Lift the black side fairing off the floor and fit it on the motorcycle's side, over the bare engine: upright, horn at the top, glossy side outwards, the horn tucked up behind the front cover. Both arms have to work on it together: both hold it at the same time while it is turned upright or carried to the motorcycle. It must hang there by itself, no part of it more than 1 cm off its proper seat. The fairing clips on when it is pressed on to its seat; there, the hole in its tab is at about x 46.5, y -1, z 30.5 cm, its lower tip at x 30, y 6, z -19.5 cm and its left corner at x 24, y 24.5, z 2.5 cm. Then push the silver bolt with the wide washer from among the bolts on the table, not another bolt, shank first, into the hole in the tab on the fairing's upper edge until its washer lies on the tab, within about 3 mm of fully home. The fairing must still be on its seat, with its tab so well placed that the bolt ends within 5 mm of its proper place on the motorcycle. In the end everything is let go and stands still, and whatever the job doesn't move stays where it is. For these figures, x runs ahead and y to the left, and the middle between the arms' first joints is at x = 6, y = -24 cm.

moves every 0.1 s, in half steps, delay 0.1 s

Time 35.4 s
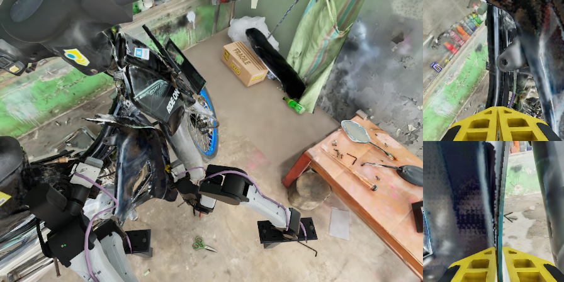C558 R451720356440507579579512559003 L410651327495526596583554489000

R514462500507502511498
R512458499507500511498
R510460497507500511498
R510460497507500511498
R511460495507500511498
R510460497507500511498
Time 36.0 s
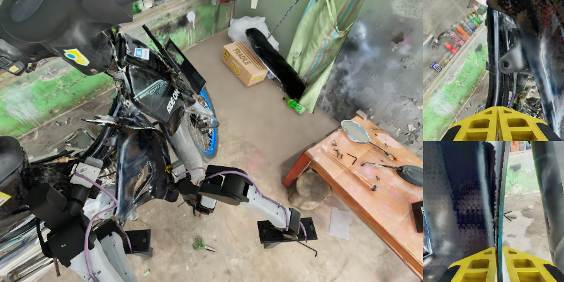C558 R452721356440508580580511559003 L410651327495526596583554489000

R508458497507500511498
R502458498507500513498
R500462500506500515498
R500470500504500515498
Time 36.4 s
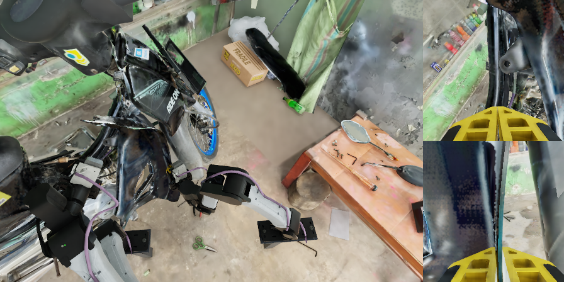C558 R453719355440508580580510559003 L410651327495526596583554489000

R500476502505500513498
R500476500505500513498
R500476504505500513498
R499476506502498514498
R499478512502500514498
R498480516502500514498
R497480522500500514498
R499480528500500514498
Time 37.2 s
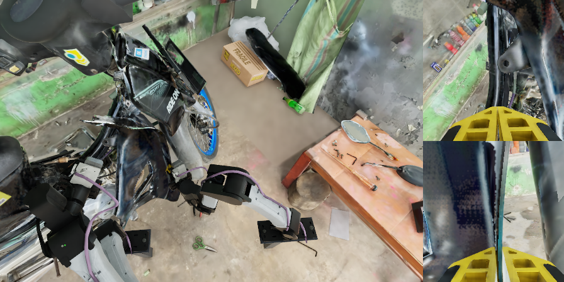C558 R453719355439508579579510560003 L410651327495526596583554489000

R500482534500502514498
R503482541500504514498
R505482541500506514498
R506480539502508516498
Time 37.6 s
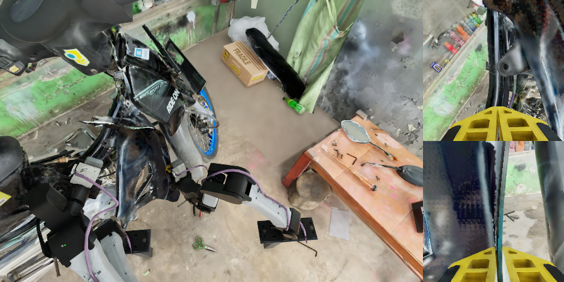C558 R453719356437508577578510562003 L410651327495526596583554489000

R501480526502506516498
R491480509502500516498
R486478502502500516498
R486478500502498516498
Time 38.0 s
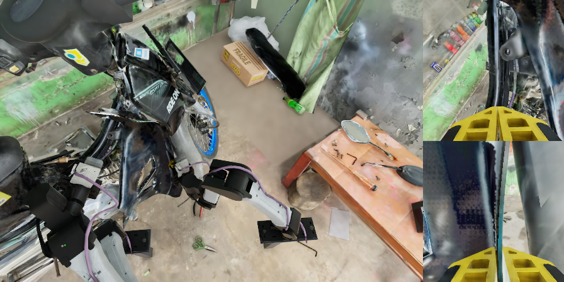C558 R456719361441508580581510558003 L410651327495526596583554489000

R486480500502498516498
R488484499502496514498
R490482499503496512498
R492482497505496511498
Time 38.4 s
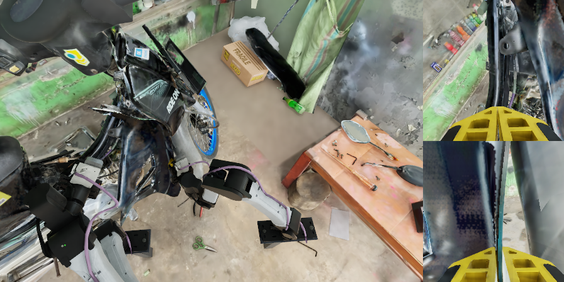C558 R455719362442508581581513557003 L410651327495526596583554489000

R495484495505496509498
R495484495505496509498
R497490488502498504498
R502498480498500498498
R501498470
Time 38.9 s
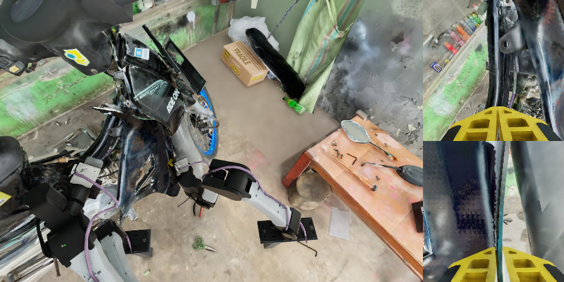C558 R455719362442507581581513557003 L410651327495526596583554489000

R501498460496498500498
R500492452
R496488447
R493480453498494496498
